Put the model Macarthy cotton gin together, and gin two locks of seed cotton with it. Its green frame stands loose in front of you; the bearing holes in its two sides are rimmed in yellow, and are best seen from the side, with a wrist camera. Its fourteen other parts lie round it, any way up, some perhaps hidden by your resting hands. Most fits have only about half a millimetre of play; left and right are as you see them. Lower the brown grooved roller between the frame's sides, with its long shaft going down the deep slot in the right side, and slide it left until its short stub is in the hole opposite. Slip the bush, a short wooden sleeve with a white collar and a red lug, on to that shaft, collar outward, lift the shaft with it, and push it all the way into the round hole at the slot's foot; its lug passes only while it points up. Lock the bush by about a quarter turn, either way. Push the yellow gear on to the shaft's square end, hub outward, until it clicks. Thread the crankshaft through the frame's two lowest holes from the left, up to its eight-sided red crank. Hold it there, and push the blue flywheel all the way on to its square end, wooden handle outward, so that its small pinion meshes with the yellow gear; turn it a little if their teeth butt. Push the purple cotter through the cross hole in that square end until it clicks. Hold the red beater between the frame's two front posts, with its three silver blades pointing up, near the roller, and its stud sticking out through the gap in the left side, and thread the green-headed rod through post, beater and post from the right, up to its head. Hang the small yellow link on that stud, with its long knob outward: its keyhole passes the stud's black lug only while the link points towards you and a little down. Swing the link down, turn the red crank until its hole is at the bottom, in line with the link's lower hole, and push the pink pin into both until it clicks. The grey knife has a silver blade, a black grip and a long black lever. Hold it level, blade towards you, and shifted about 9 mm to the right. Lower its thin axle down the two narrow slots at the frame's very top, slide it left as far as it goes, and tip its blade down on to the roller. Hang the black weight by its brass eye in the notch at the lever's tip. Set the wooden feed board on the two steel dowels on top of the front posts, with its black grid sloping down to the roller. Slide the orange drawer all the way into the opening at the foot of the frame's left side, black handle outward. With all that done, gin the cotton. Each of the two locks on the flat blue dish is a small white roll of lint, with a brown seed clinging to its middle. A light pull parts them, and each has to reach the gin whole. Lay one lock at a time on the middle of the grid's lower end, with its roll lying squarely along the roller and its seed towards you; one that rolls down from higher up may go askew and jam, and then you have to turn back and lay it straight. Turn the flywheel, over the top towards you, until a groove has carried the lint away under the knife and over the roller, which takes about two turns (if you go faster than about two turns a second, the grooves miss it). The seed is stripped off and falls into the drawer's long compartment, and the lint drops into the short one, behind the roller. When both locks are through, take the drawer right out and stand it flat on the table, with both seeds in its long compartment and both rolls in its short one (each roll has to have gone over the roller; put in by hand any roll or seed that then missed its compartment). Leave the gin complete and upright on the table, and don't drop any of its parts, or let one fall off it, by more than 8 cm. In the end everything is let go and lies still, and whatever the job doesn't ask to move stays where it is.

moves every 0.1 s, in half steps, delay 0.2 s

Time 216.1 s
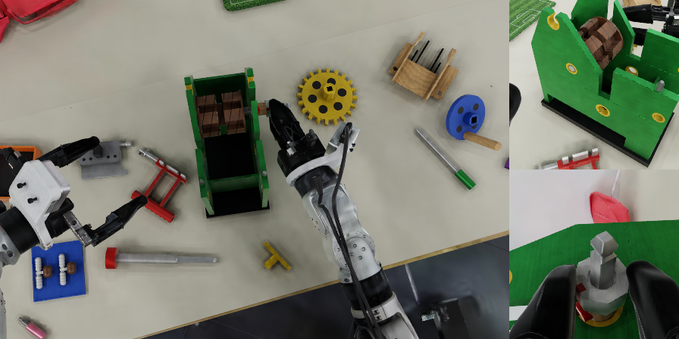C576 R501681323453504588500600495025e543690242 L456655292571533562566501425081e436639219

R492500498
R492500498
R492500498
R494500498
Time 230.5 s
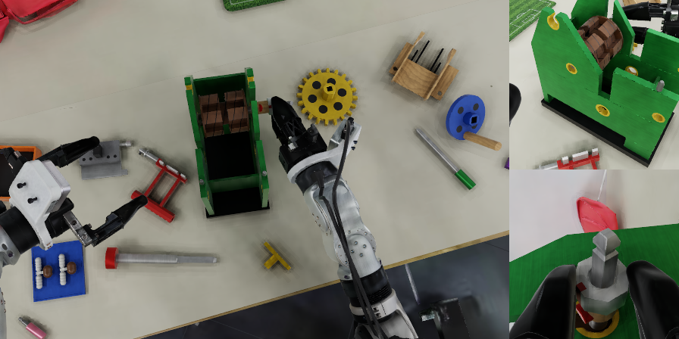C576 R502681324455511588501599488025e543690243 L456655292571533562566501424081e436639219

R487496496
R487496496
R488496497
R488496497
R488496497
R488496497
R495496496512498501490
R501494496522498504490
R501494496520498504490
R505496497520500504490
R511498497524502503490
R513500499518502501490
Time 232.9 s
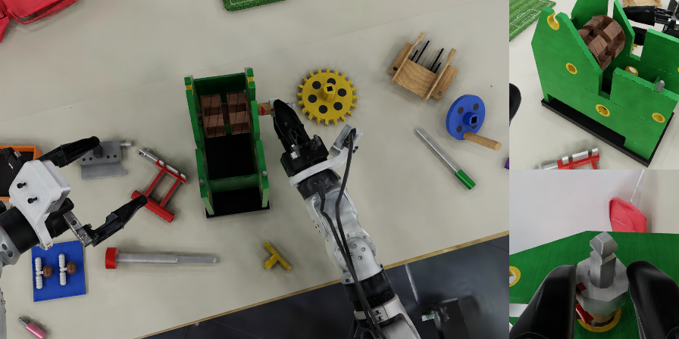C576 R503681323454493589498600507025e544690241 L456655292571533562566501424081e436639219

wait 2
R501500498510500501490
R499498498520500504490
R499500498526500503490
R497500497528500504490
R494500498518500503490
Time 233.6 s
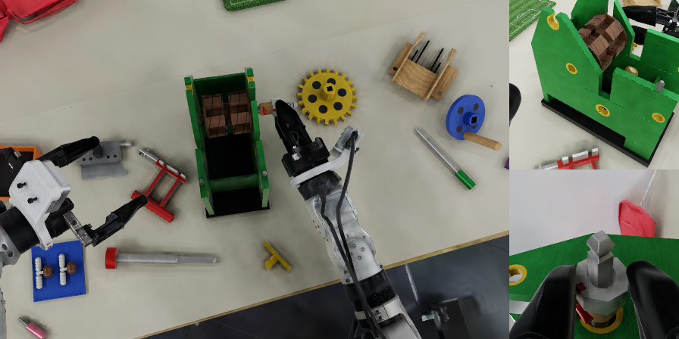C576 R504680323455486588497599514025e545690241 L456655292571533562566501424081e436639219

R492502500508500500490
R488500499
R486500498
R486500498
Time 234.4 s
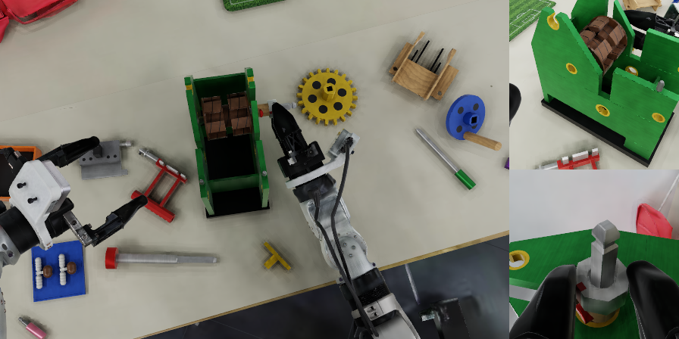C576 R502681323456477587497597525025e544690241 L456655292571533562566501424081e436639219

R487498496
R487498496
R487498496
R487498496
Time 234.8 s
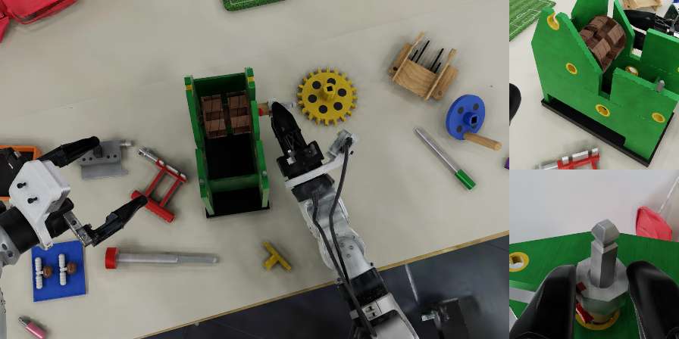C576 R502681323457477587497597525025e543690241 L456655292571533562566501424081e436639219

R487498496
R487500496
R487500496
R487498496
R489498495
R489500495
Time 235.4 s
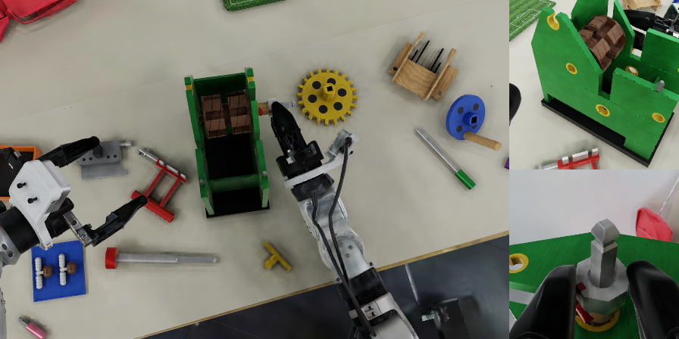C576 R502681323457476587497597525025e543690241 L456655292571533562566501424081e436639219

R489500495
R491500495
R497502497
R496502499
R496502499
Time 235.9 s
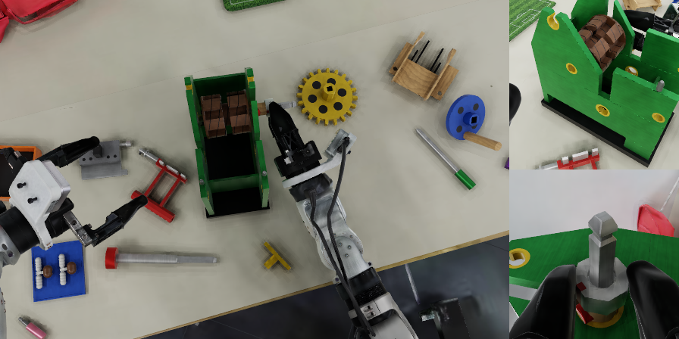C576 R501680323457476587497597525025e543690242 L456655292571533562566501424081e436639219

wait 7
R495500496490496499490
R493500496480492498490
R493500496494492500490
R493498494512494503490
R493498494526496505490
R495498495527496506490
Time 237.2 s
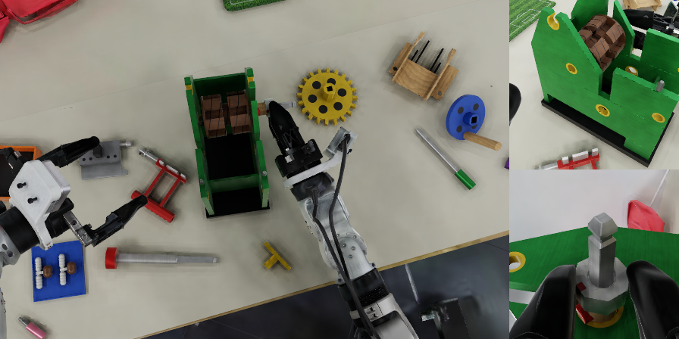C576 R501680323455479587496598521025e543690242 L456655292571533562566501424081e436639219

R495500495508498502490
R495500496488498497490
R495500496476498495490
R494500498474498495490
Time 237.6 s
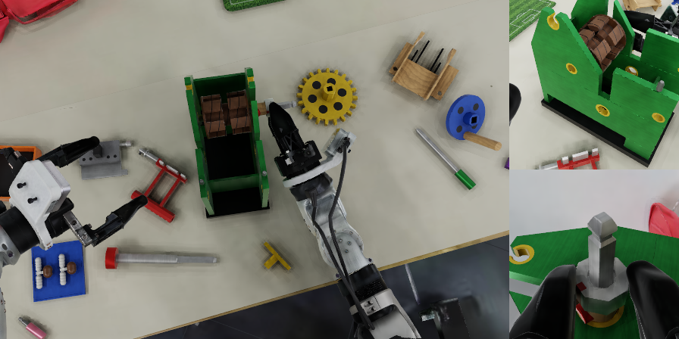C576 R501680323455474586495596527025e543690242 L456655292571533562566501424081e436639219

R495500496494498500490
R495500496513500504490
R495500496515500504490
R494500498506500502490
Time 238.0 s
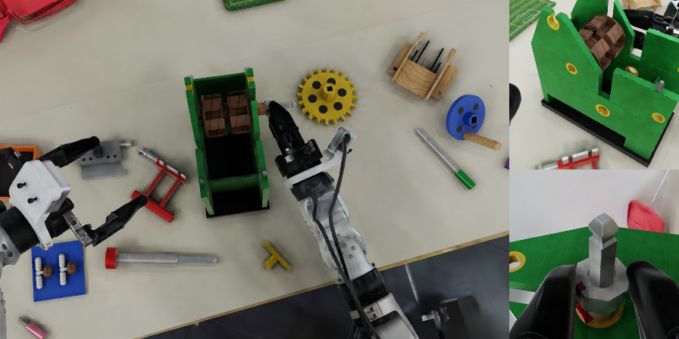C576 R501680323455479587496598522025e543690241 L456655292571533562566501424081e436639219

R494500498
R494500498
R494500498
R494500498
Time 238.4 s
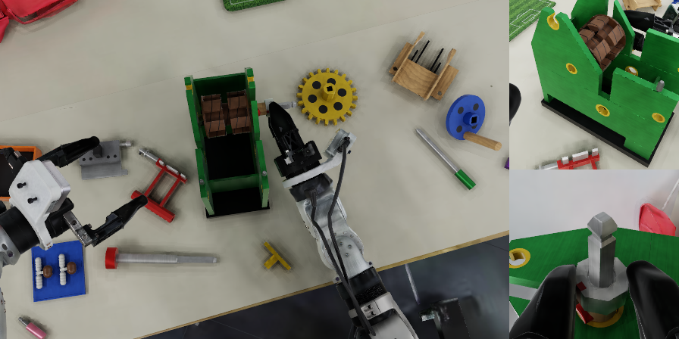C576 R501680323456476587496597525025e543690242 L456655292571533562566501424081e436639219

R494500498
R494500498
R494500498
R494500498
R494500498
R494500498
R494500498
R494500498
R494500498
R500500500490498497490
R503502503480498496490
R509502505474498497490
R513502506470500496490
R513500506480502498490
R513500504490502499490
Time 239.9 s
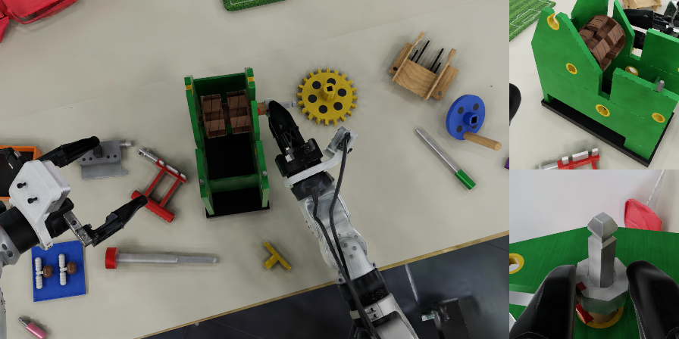C576 R501680323454489588498599512025e543690241 L456655292571533562566501424081e436639219

R513500504
R513500506
R513500506
R513500506
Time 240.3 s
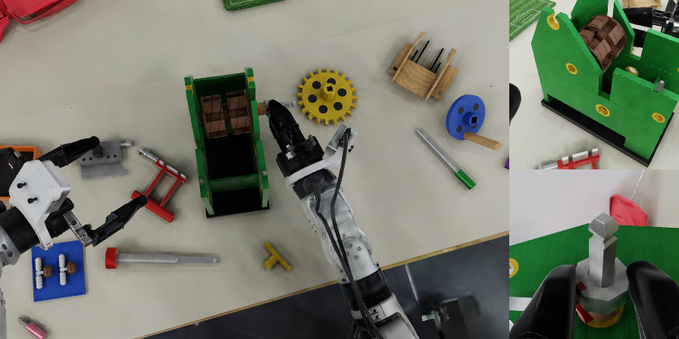C576 R501680323453493588499600508025e543690241 L456655292571533562566501424081e436639219

R513500506
R512500503
R512500503
R512500503
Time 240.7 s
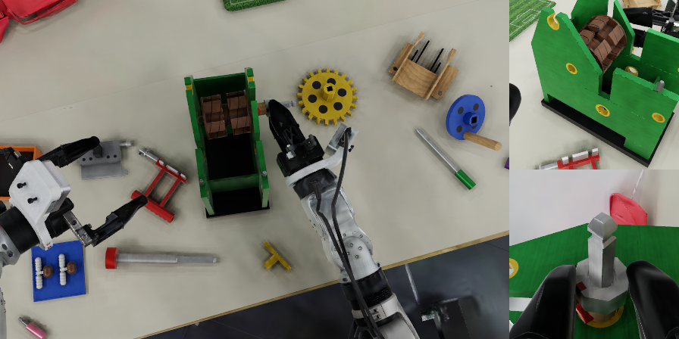C576 R501680323453493588499600507025e544690241 L456655292571533562566501424081e436639219

R510500503
R510500503
R510500503
R510500503
R509500505
R507500504
R505500504
R503500503
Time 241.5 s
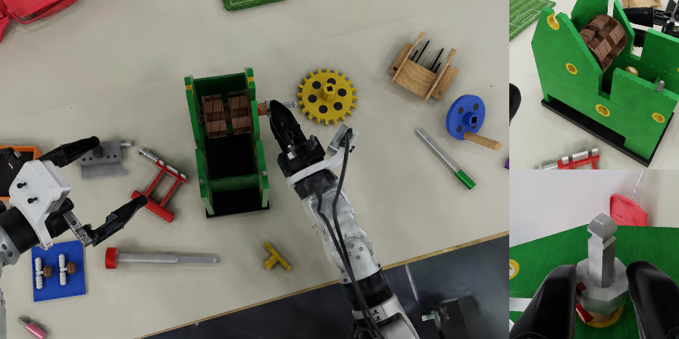C576 R502681323453493588498600507025e544690241 L456655292571533562566501424081e436639219

hold
hold
hold
hold
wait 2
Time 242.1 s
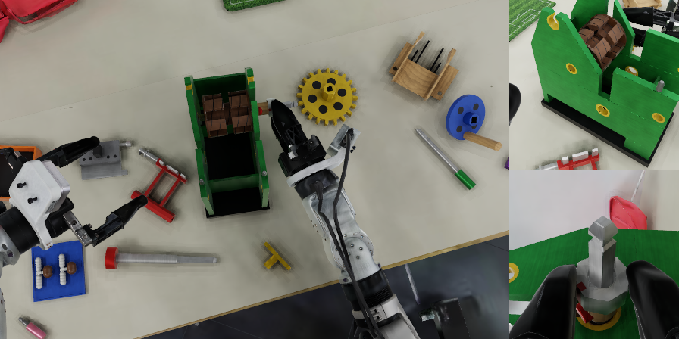C576 R502681323454493588498600507025e544690241 L456655292571533562566501424081e436639219

hold
R499500498
R497500497
R493500496502498501490
R493500496
R491500495
R492500500
R493500502
R493502502494498498490
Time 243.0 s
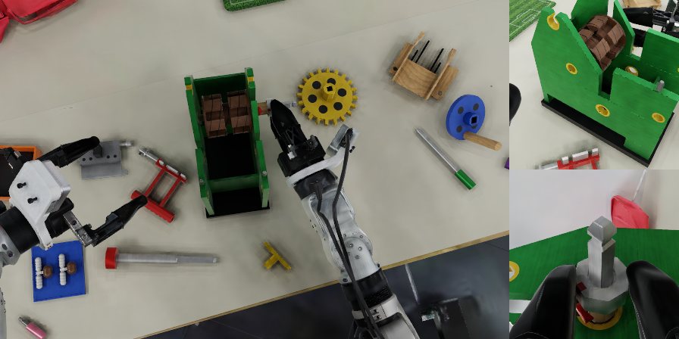C576 R502681323454492588498600508025e544690241 L456655292571533562566501424081e436639219

R496504501487498496490
R494506498484498498490
R495506495486498498490
R496504493492498500490
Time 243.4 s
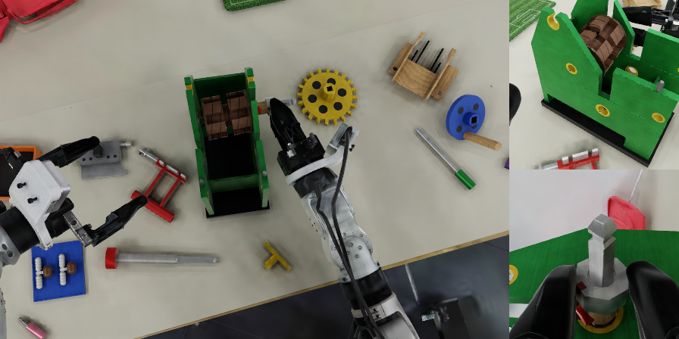C576 R502681324454495589499600505025e543690241 L456655292571533562566501424081e436639219

R496502491
R496500491503498503490
R496496491510498503490
R493494494513498504490
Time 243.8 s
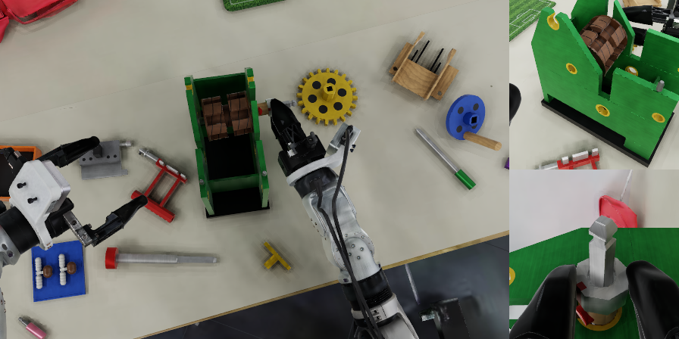C576 R502681323454498589500600502025e543690241 L456655292571533562566501424081e436639219

R493492496518498503490
R492494500518498501490
R491494502518498501490
R491498504514496502490
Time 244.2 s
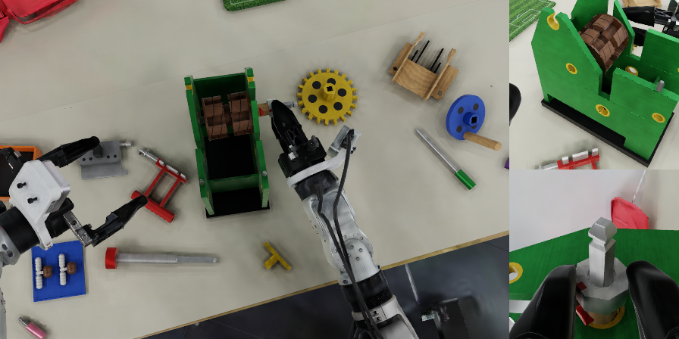C576 R502680323455491589497600508025e544690241 L456655292571533562566501424081e436639219

R491502504508496500490
R491504502500498500490
R494506500494498498490
R494508498488498497490
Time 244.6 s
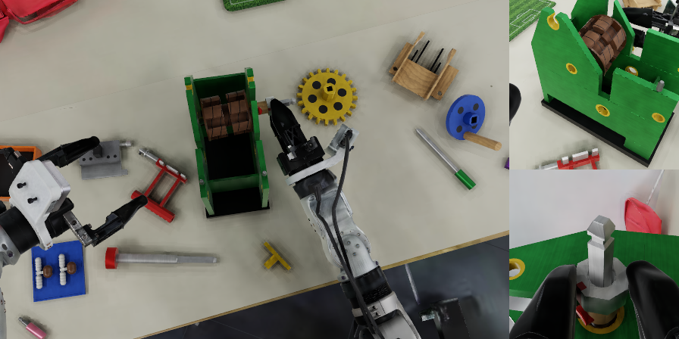C576 R502680324454484587497599516025e544690242 L456655292571533562566501424081e436639219

R493510494482498497490
R493508494486498498490
R493506494490500499490
R491502495
